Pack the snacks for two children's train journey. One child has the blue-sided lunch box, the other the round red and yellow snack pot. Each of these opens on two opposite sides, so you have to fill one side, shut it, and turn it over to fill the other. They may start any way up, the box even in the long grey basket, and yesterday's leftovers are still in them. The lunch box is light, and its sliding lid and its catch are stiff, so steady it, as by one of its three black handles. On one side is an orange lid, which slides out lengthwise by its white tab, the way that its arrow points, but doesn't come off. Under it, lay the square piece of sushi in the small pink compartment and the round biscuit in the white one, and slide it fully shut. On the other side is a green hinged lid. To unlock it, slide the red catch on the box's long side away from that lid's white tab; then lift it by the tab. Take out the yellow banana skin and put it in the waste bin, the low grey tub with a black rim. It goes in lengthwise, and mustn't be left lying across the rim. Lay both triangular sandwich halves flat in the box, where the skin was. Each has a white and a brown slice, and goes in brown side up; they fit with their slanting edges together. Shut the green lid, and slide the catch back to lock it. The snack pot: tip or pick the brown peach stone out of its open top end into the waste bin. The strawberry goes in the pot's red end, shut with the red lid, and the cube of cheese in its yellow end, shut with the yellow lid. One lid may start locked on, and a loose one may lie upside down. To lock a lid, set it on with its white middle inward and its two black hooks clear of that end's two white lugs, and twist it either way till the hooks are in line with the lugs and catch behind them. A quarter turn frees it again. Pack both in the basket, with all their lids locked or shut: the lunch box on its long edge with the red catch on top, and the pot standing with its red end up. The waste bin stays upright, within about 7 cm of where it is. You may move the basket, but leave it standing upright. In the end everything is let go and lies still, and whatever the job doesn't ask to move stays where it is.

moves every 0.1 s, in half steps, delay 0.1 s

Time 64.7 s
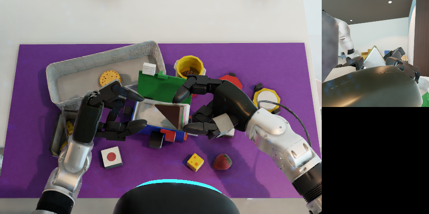C568 R503662314411467469467501594044e564660265 L486667317600493503493434575035e445674258

R498490500 L500500500500500500505
R498490500 L500500500500500500505
R498490500 L500500500500500500505
R498492498 L500500500500500500505
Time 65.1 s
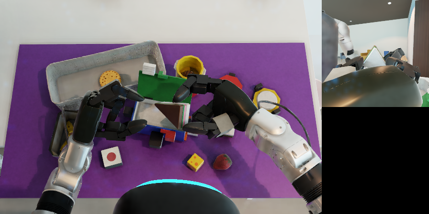C568 R503662314411466469467500594044e564660265 L486667317600493503493434575035e445674258

R498496498 L500500500500500500505
R500498500 L500500500500500500505
L500500500500500500505
L500500500500500500505
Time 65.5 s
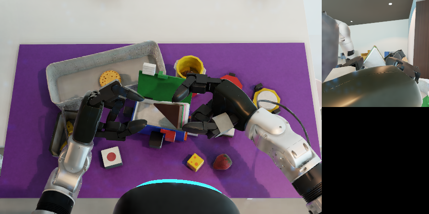C568 R503661313411466468467499594044e564660265 L486667317600493503493434575035e445675258

L522498500498500498505
L542496501498502498505
L552496500498502498505
L550498501498504502505
L536498499498502502505
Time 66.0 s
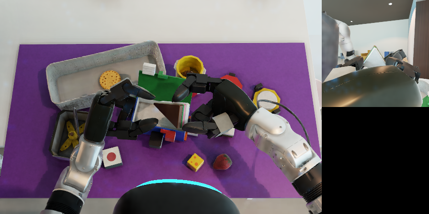C568 R503661313411466469467499594044e564660265 L492666317599490503491435576035e448676259

L526500500500502502505
L514500499500502502505
L508502499
L504502500500500502463
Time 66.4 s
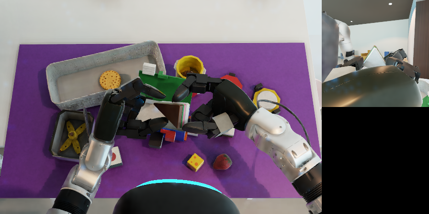C568 R503661313411466469467499594044e564660265 L495666317599490503492436576035e449676259

L504502500500500502463
L504502500500500502474
L502500500500500500485
L502500500500500500485
